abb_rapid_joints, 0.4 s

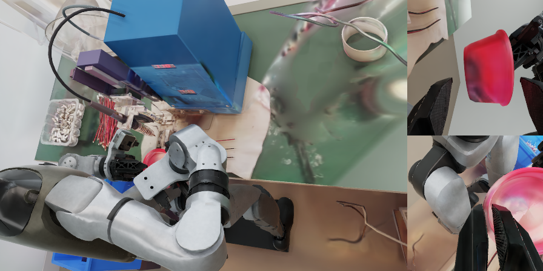R joints 24 -77 1 -27 8 -40 69, 60 -144 97, -30 62 -73, 73 64 24, 7. L joints 6 14 -17 -15 -72 68 -25, 96 -74 84, 2 -100 -1, -6 -1 100, 61. Camera -3 -550 722, 23 47 -85, 11 -88 -46
T_ROB_R: MoveAbsJ [23.8,-77.5,0.5,-26.7,8.2,-39.6,68.6], vmax, fine, tool0;
T_ROB_R: g_MoveTo 6.6;
T_ROB_L: MoveAbsJ [6.3,14.1,-17.2,-14.6,-72.5,68.3,-24.5], vmax, fine, tool0;
T_ROB_L: g_MoveTo 61.2;

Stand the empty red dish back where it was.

T_ROB_R: MoveAbsJ [34.4,-75.8,-8.7,-17.6,10.3,-47.6,67.6], vmax, fine, tool0;
T_ROB_R: g_MoveTo 0.0;
T_ROB_L: MoveAbsJ [7.8,20.4,-13.8,-16.4,-74.4,69.6,-29.1], vmax, fine, tool0;
T_ROB_L: g_MoveTo 62.1;
